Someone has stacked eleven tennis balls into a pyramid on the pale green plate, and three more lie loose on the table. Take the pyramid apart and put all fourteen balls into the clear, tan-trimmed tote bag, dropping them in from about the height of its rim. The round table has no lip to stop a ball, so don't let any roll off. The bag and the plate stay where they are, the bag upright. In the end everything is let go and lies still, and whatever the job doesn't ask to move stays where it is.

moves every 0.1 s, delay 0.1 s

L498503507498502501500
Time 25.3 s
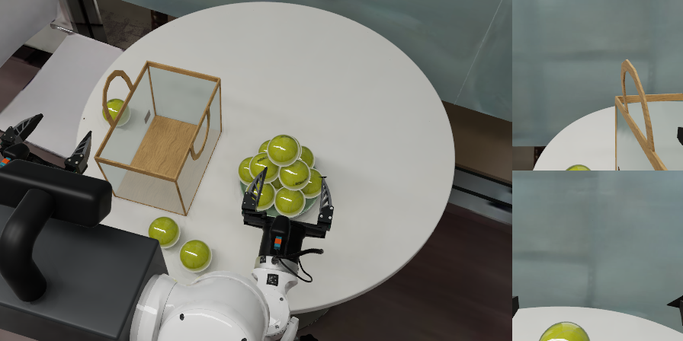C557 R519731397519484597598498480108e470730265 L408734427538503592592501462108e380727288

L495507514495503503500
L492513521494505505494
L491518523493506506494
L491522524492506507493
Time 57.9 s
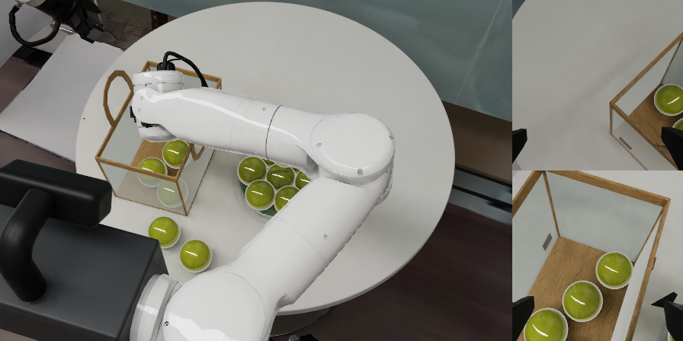C557 R464731434497581558600500505088e535667361 L424717477551581529548500413087e351659391

R506494499
hold
hold
hold
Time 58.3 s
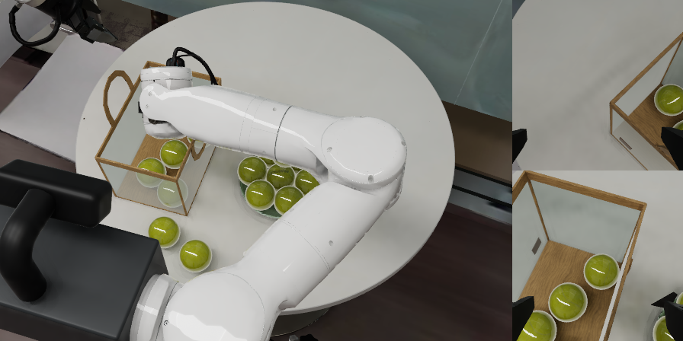C557 R467728433499581559600500502088e537666359 L424717477551581529548500413087e351659391

hold
hold
R511505503500501500500e505501495
R542519508501505500500e519506481
R579538507502508500500e534512463
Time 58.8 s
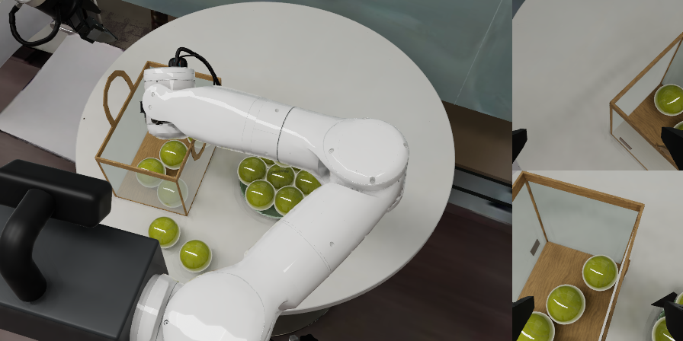C557 R470729434499580560600500501088e540666356 L424717477551581529548500413087e351659391

R602556494500510500500e541516447
R603563477497509499500e537516441
R584557467496506499500e527514446
R552540471497504500500e516509463
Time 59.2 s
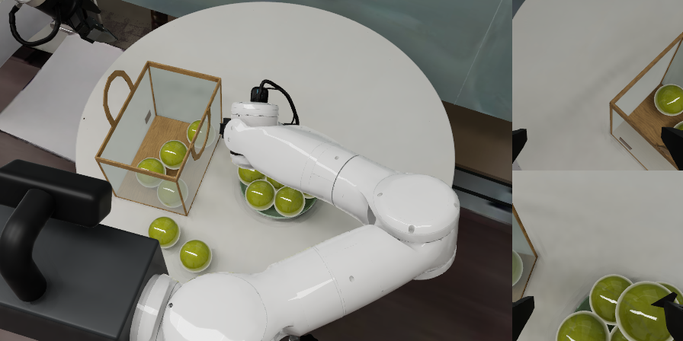C557 R508749432506579561600500490088e553671338 L424717477551581529548500413087e351659391

R520519484e506503484
R503505495
hold
hold
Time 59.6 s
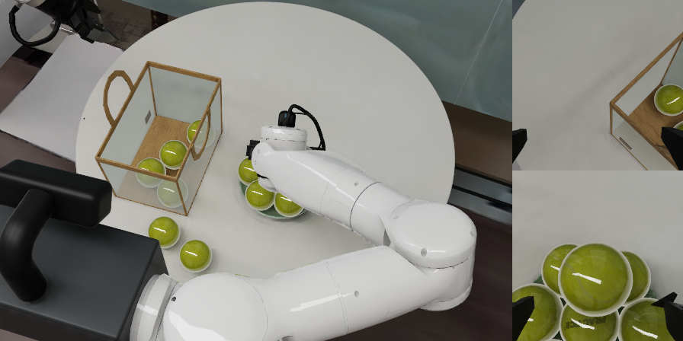C557 R517756426508581559599500487088e557673330 L424717477551581529548500413087e351659391

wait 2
R501512505
R502523511499499500500
R503530515
R504528518
R503523514
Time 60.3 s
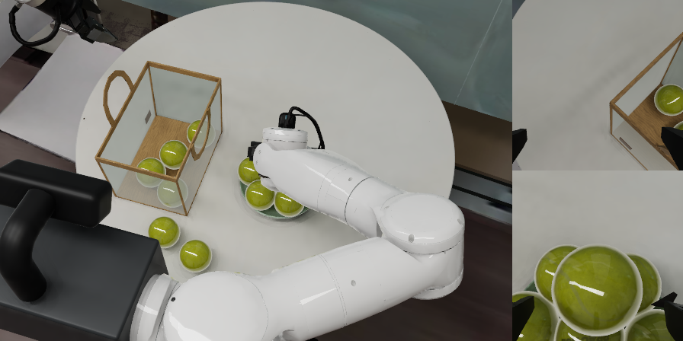C557 R517764431506581559599500489088e555676335 L424717477551581529548500413087e351659391

R503518511
R501510506500500499460
R501504502500500499460
R500502500499500500460
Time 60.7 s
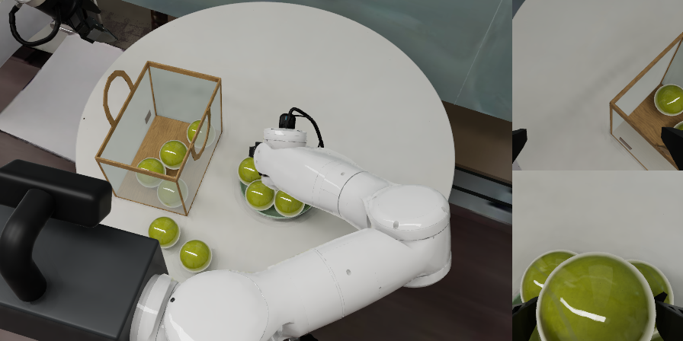C557 R518770435507581558599500488069e553678340 L424717477551581529548500413087e351659391

R500501500499500500460
R500501500500500500460
R500501500500500500460
R500492500
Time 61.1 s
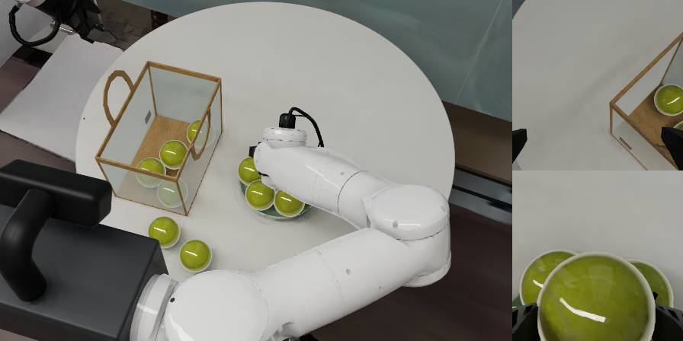C557 R518770435507581558599500488063e553678340 L424717477551581529548500413087e351659391

R500483499
R500471501
R500466502
R499477503
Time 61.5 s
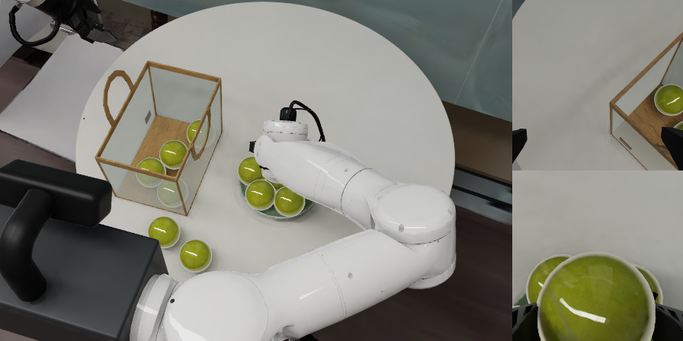C557 R518763434507582557599499488063e553675338 L424717477551581529548500413087e351659391

R499490502
hold
hold
hold
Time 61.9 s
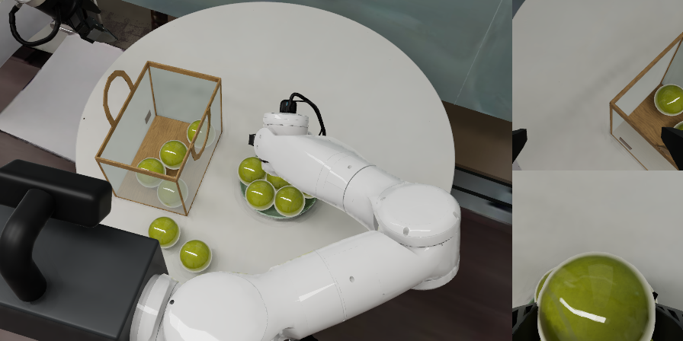C557 R518759435507581558599500488063e554673337 L424717477551581529548500413087e351659391

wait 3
R490491505500498500490
R479483509499496500490
R465471515499493500490
R459465517499492500490
R456462520499492500490
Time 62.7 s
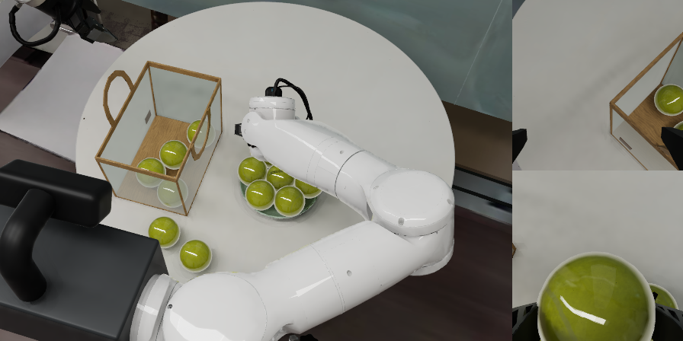C557 R508751438503583556600500495063e551670342 L424717477551581529548500413087e351659391

R457463520499492500490
R462469519500493500490
R467475516500494499490
R470483514499494499490
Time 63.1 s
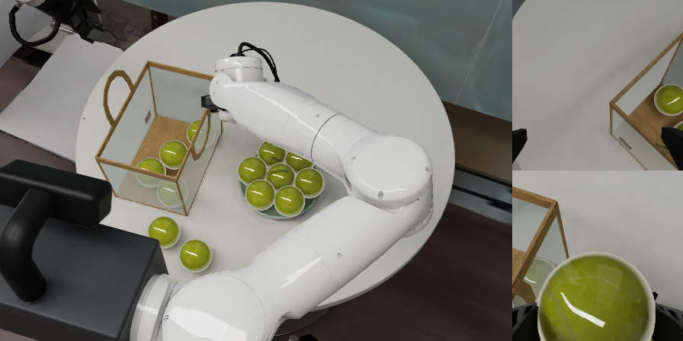C557 R492739444497584554600500506063e544665351 L424717477551581529548500413087e351659391

R469486514499495500490
R469492514499496500490
R468496514500495500490
R468503514499495500490
